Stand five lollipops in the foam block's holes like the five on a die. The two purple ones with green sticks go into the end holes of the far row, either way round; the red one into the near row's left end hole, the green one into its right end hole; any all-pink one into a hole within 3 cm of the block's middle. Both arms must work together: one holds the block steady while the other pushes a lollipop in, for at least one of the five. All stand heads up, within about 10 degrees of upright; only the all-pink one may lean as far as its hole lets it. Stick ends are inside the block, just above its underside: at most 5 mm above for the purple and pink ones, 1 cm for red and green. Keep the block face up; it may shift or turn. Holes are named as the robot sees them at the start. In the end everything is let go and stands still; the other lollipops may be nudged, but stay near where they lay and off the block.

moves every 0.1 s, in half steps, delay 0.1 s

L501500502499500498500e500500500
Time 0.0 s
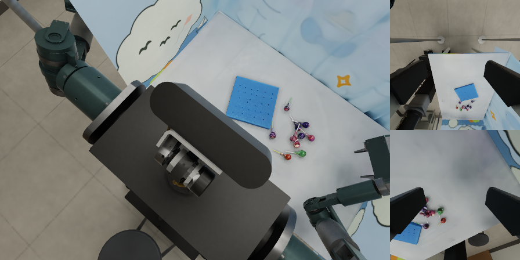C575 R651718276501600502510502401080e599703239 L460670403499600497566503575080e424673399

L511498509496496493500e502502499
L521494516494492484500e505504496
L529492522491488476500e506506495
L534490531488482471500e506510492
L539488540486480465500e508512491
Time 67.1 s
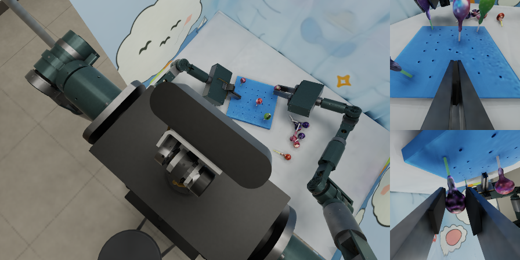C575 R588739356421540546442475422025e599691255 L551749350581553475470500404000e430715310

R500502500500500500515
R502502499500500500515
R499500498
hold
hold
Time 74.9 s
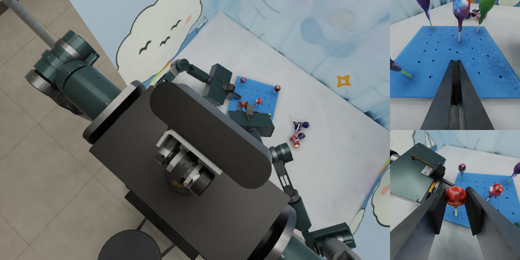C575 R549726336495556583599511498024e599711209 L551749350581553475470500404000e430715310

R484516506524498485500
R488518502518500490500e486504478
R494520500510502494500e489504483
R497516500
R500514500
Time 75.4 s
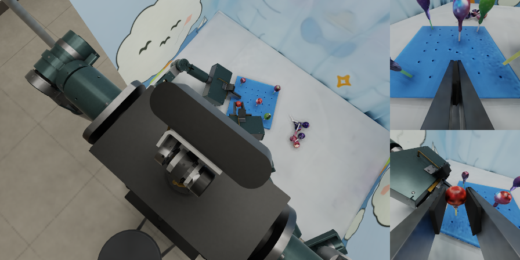C575 R546731337500540592600499500024e595713201 L551749350581553475470500404000e430715310

R500508500 L500500500
hold
hold
hold
R497504497
R495506497
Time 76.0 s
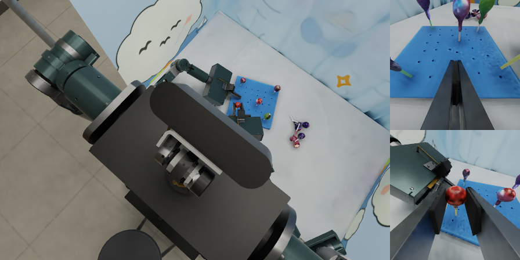C575 R546732337501539592600499500024e594713200 L551749350581553475470500404000e430715310

R495508497
R495508497
R495508497
R495506497
R496504495
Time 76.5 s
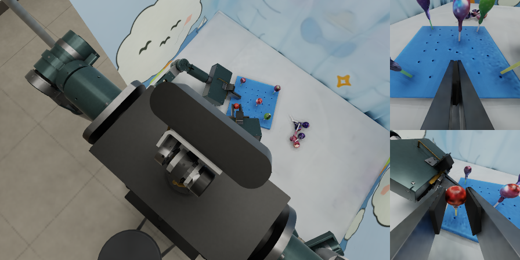C575 R544734336501539592600499500024e593713199 L551749350581553475470500404000e430715310

R502504499
R504504502
R504502502
R504502499e514496507
R504504499e515496506
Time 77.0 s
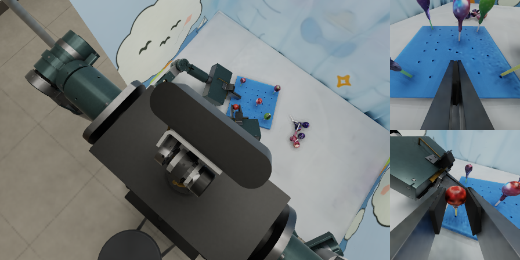C575 R544735336500539592600499500024e592713199 L551749350581553475470500404000e430715310

R504504502
R503504500
R502504499
R500504500
R499504498
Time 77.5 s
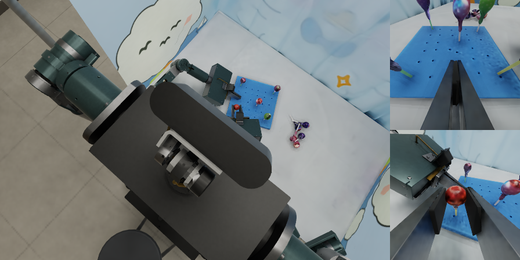C575 R545735336501539592600499500024e594713199 L551749350581553475470500404000e430715310

hold
R502504499
R500504500
R500504500
R501504502e509498505
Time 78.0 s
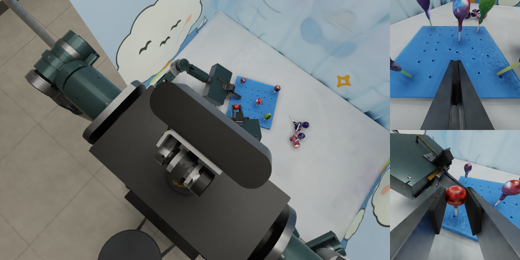C575 R545735336500539592600498500024e594713199 L551749350581553475470500404000e430715310

Re509498505
hold
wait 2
R500502497
R497500497
R497500497
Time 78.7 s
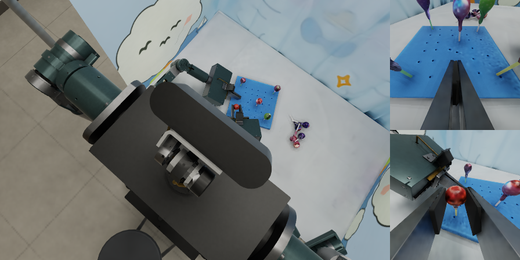C575 R545735336501538592600499500024e595713200 L551749350581553475470500404000e430715310

R497500497
R496500498
R495502497
R496502495
hold
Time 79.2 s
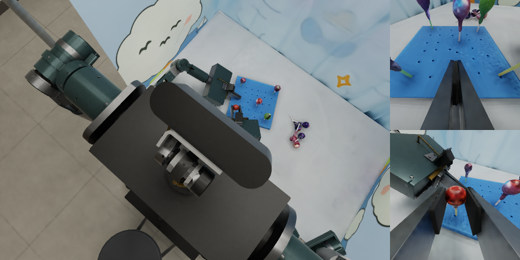C575 R544736336501538592600498500024e594713199 L551749350581553475471500404000e430715310

R496500498
R496502498
hold
Re509498505
Re509498505
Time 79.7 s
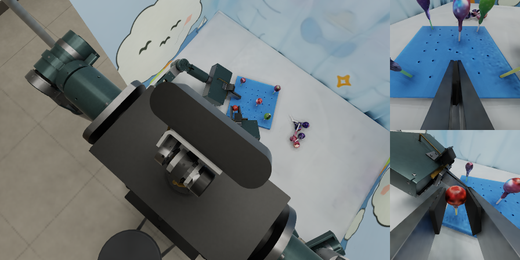C575 R544736335501539592600498500024e594713199 L551749350581553475471500404000e430715310

hold
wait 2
R503508503495500504500
R505516506488500507500
R506516508488500507500
R505512509491500505500
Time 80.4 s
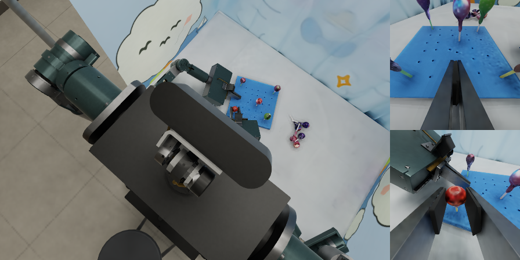C575 R544739335499544590600503500024e596712202 L551749350581553475471500404000e430715310

R504506505
hold
hold
hold
R502502499500500500516
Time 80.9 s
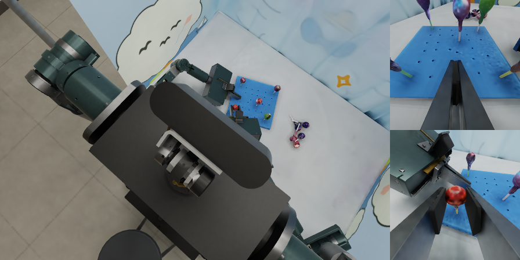C575 R544739337498546589600504500024e598712204 L551749350581553475471500404000e430715310

R500502500500500500516
R500502500499500498505
hold
hold
hold
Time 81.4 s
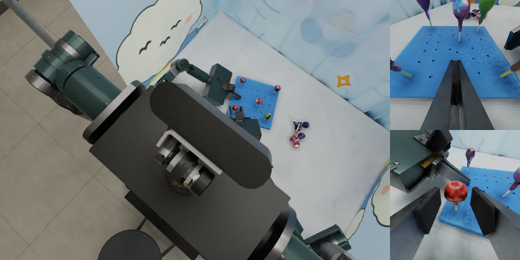C575 R544740336498547588600504500039e598712204 L551749350581553475471500404000e430715310

R500494497 L497496500
R500488494 L496492501
R503478487 L496486501500500500514
R500470482 L494478502500500500510
R499462477500500500506 L493470504500500500509
R499456474500500500506 L490464503500500500507
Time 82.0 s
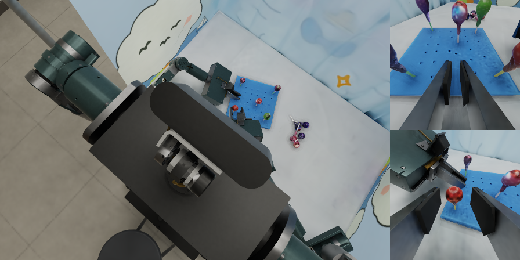C575 R545735333499548588600504499041e599711203 L549746350580554475470500405013e429716310

R499456474 L490466503500500500510
R499458474e524492503 L493468504500500500508
R500468482e525492508 L495476504502500499505
R501476489 L497482503
R500488494 L497490500
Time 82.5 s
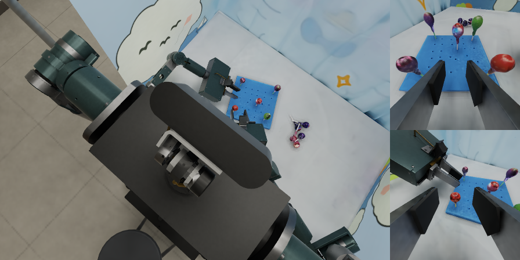C575 R545725327499548588600504499045e603710203 L547738351580554475470500405028e428716311

hold
hold
hold
hold
hold
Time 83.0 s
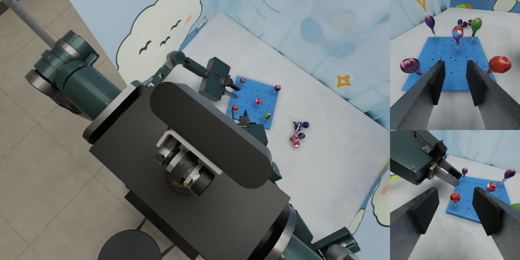C575 R545724326499548588600504499045e604710202 L547737351580554475470501405028e428716311

hold
hold
hold
hold
hold
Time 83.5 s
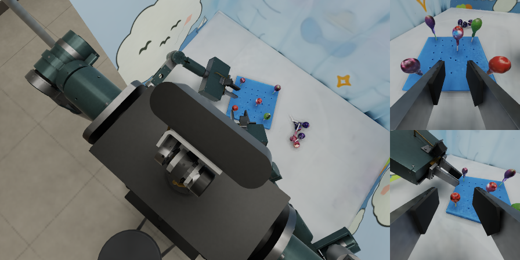C575 R545724326499548588600504499045e604710202 L547737351580554475470500405028e428716311

hold
hold
hold
hold
hold
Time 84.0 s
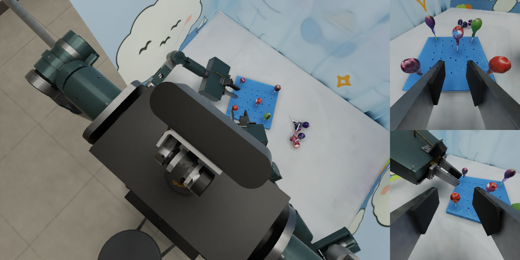C575 R545724326499548588600504499045e604710202 L547737351580554475470501405028e428716311

done
